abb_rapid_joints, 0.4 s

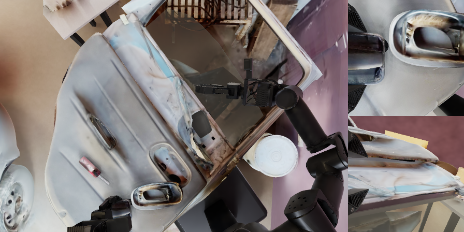R joints -5 -42 1 -84 -97 52 15, 498 -240 159, 61 73 -30, 3 -40 -91, 50. L joints -22 91 -40 -132 7 13 -68, 267 278 175, -14 -25 -96, -91 41 2, 80. Camera 411 -59 1321, 4 -3 -100, -55 -84 0
T_ROB_R: MoveAbsJ [-5.2,-42.2,0.8,-83.9,-97.4,51.5,14.8], vmax, fine, tool0;
T_ROB_R: g_MoveTo 50.3;
T_ROB_L: MoveAbsJ [-21.8,91.0,-39.9,-132.0,7.0,12.8,-67.9], vmax, fine, tool0;
T_ROB_L: g_MoveTo 79.9;

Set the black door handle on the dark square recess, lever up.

T_ROB_R: g_MoveTo 49.8;
T_ROB_L: MoveAbsJ [-22.6,92.0,-39.4,-132.6,8.3,12.9,-68.4], vmax, fine, tool0;
T_ROB_L: g_MoveTo 61.4;
